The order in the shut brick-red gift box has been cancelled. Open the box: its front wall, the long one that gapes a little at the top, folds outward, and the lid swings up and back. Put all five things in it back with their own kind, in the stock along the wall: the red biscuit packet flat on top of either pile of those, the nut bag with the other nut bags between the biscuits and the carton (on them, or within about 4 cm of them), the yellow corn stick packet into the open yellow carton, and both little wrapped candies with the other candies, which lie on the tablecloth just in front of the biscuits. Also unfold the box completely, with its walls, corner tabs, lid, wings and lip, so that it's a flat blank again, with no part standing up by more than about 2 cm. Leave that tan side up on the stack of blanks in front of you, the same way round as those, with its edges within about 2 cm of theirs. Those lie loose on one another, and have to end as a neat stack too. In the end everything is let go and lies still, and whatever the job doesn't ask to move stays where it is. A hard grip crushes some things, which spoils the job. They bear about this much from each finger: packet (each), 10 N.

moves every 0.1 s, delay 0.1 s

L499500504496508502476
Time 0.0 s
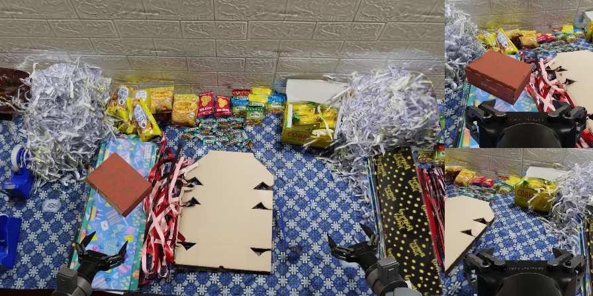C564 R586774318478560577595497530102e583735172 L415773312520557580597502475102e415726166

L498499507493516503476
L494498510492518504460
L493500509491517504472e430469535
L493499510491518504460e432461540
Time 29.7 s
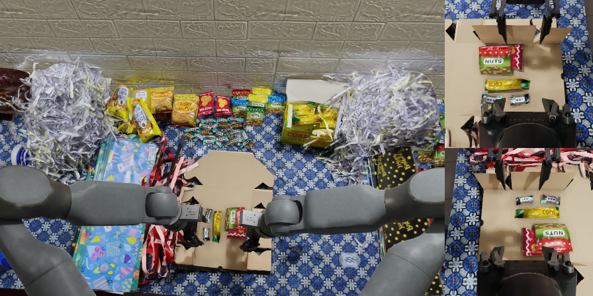C564 R510796313468595503509500600068e611675306 L482796315535594498492501400068e397657303

R524502485 L477502488
R529501499 L472500502
R529503497e511482486 L472502503
R527508497e506483490 L473507503
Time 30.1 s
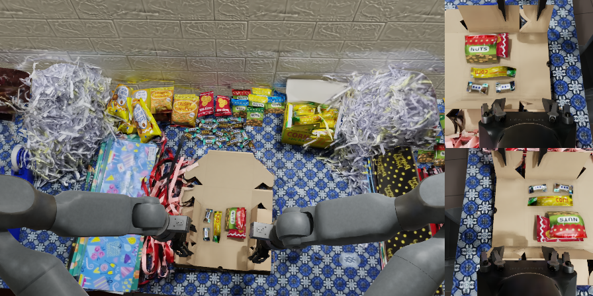C564 R518798307468595502508500600068e614671303 L473797310535594497491500400068e392657298

R527512498 L475512504
R523518498 L478517503
R520522499 L481522503
R514523498e496506506 L487522502
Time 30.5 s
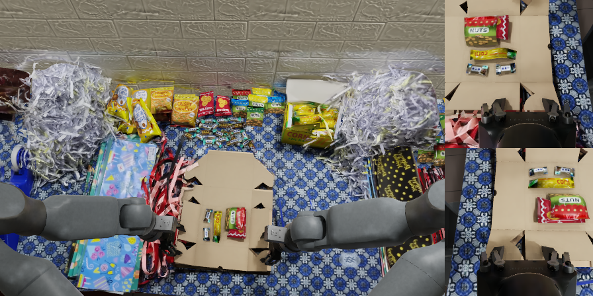C564 R527803306468595502508500600068e617668300 L464802311535594497491501400068e388658295

R508521498e492506509 L492521502
R502498502 L497489507
R498475506 L499458512
R490466515501501501506 L503457518502488498500e478486467
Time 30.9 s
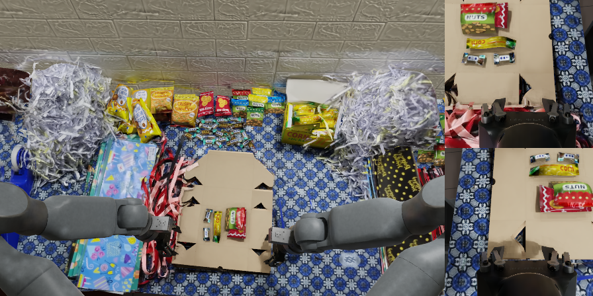C564 R530806306469595501509501600068e616668301 L461802312535594496491499400068e386660294

R485469520501501502506 L502474514502477496500e470505464
R481477525501501503512 L502482510501474495507
R479483530502502504509 L503481514502475495507
R479486532501502504515e485490510 L503481514502475495508
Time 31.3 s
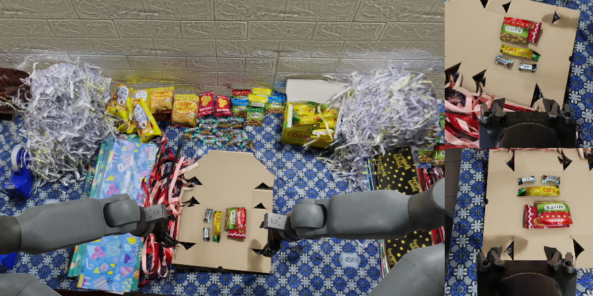C564 R524795314466594503510501599078e615662299 L461791319538592510523501403072e377659281

R478486532501502503510e482489511 L503481514502475495505
R479486534502502503515 L503481514502475495506e492502483
R478486531501502503510 L502481514502475496505e496498489
R487492519501501502506 L501489507501486498500
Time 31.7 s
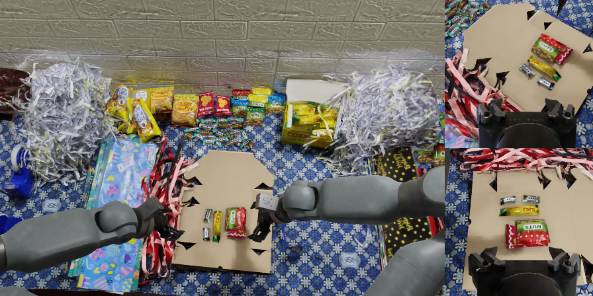C564 R516789326461592505514501599095e610659303 L462784325537589528559500419079e370662272

R496498507 L503496500
hold
hold
hold
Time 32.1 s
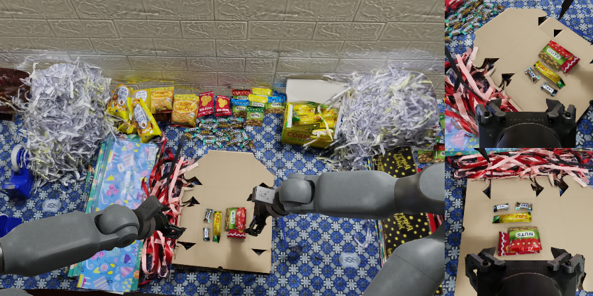C564 R513788329460592506514500599098e608660305 L462782326536588531565500424081e370662271

R495518503499495500500
R489535507499490500500
R488540507500492499500
R488536505500496499500
R489527501e490526512
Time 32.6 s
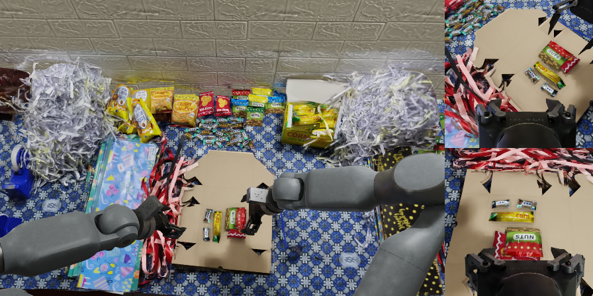C564 R509800331460592501504500600098e601666311 L463782326536588531565500424081e370662271

R491520501e496523507
R494509501500501501495
R497503501500501500495
R498499501500500500495
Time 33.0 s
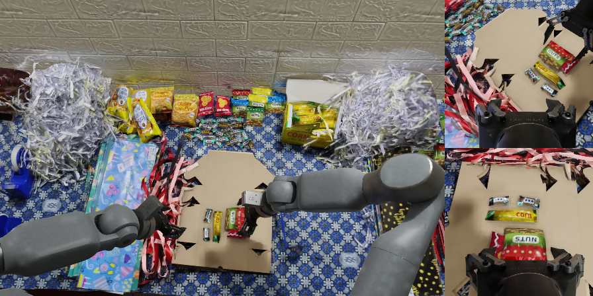C564 R507807332460592501503501600096e599673314 L463782326536588531565500424081e370662271

R499499501500500500495
R499499501500500500495
R499499501501500500495
R499500501501500500495
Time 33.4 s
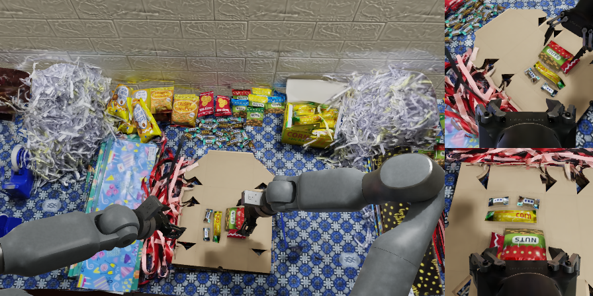C564 R507806332460592501503501600090e599673315 L463782326536588531565500424081e370662271

R499500500500500500495
R499500500500500500495
R500500501500500500495
R500500501500500500495
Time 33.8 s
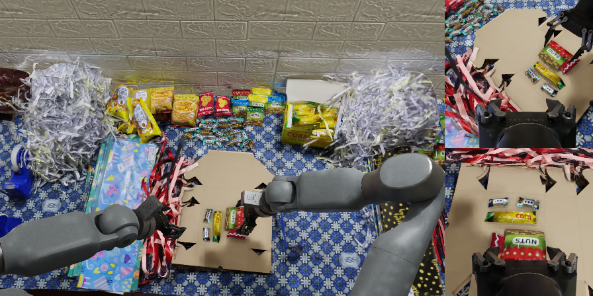C564 R506806332460592501503501600084e599673315 L463782326536588531565500424081e370662271

R500500501500500500495
R500500501500500500495
R501500501500500500495
R501500501500500500495
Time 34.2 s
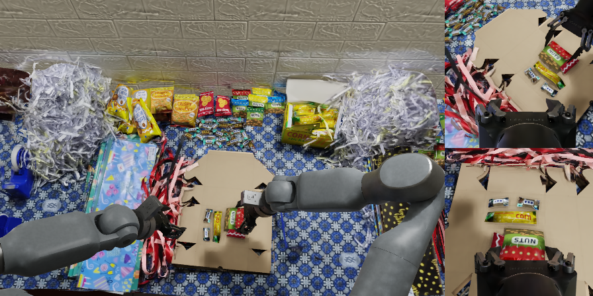C564 R506806332460592501503501600079e599673315 L463782326536588531565500424081e370662271

R500500500500500500495
R500500500500500500495
R501500500500500500508
R501493500
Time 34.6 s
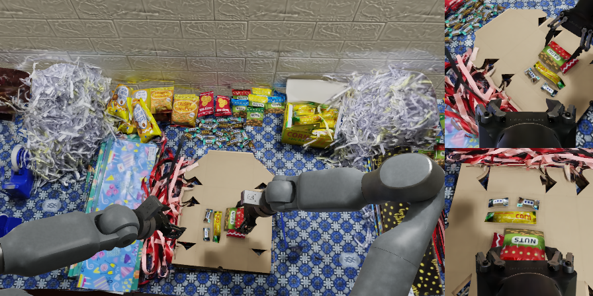C564 R506806332460592500503501600077e599673314 L463782326536588531565500424081e370662271

R500486500
R499474498
R498464497
R498475498
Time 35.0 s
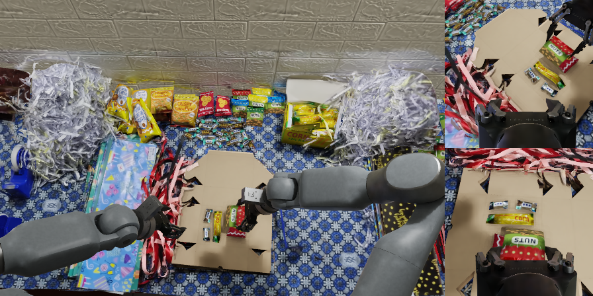C564 R507799332461592501503501600077e600669313 L463782326536588531565500424081e370662271

R498491498
R499500496
R499500496
R500500496
R500500496
R499500497
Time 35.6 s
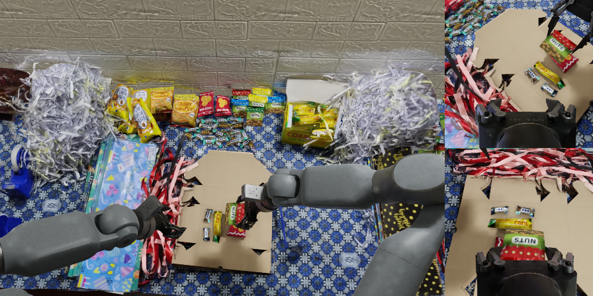C564 R507795333460592501503500600077e601666311 L463782326536588531565500424081e370662271

hold
hold
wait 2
R505496519502511501500 L505501499500498500500
R510492538503523503500 L510502499501495500500
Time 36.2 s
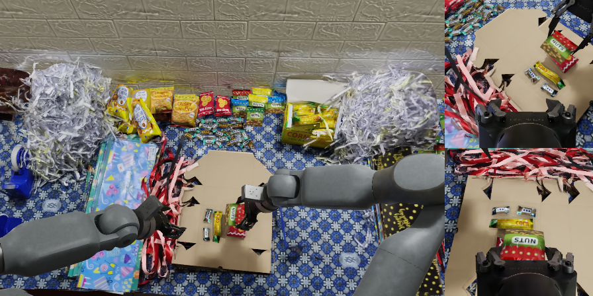C564 R507795333460592502506500600077e602666311 L463782326536588531566500425081e370662272

R512491545503527503500 L513503496500495500500
R512491545503527503500 L514503494499495500500e513493521
R511492546504526503500 L514503496500495500500e514493523
R512493546504527503500 L513504495500495501500
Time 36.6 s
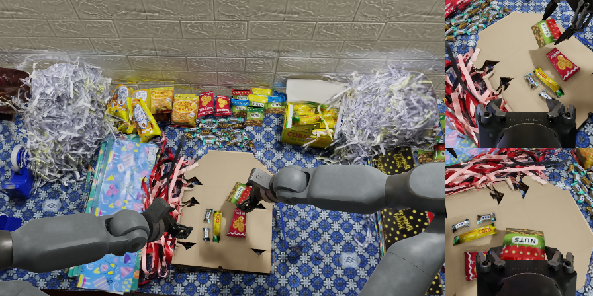C564 R512792351461589522543497590077e609670307 L468782326533588535572501431081e374661278

R512495549503527503500 L513504494499495500500
R512496552503526504500 L514503495500495500500
R513499559504526503500 L513504496500495500495
R512502562504526503500 L514504494499495500495
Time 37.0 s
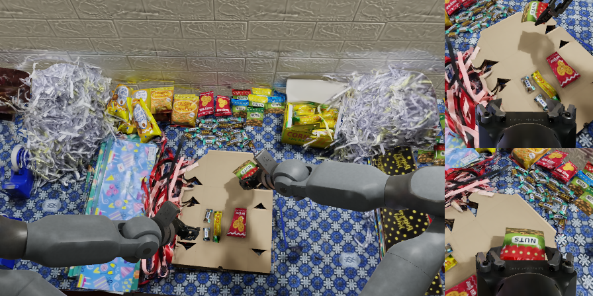C564 R518790371469587539575496566077e610676308 L473783325530588538578501437081e379661286

R512504564504526503500 L517505495499493500500
R513505564504526502500e483533513 L522506494500492500500
R513506565504526502500e480537513 L526508493500491500500
R512507563503527504500 L528509492500490499500
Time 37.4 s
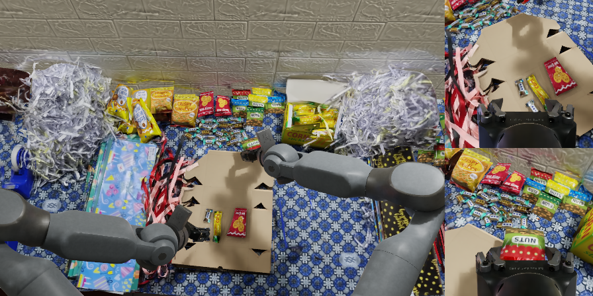C564 R524792396484583553594496533077e603685313 L480785323524588542585501448077e388665297

R512508563503527504500 L529510493500489499500
R512510562504527503500 L528510493499489500500
R508518548503516501500e465533509 L529509495500489500500
R504525534501506500500e473532504 L529509496501489500500
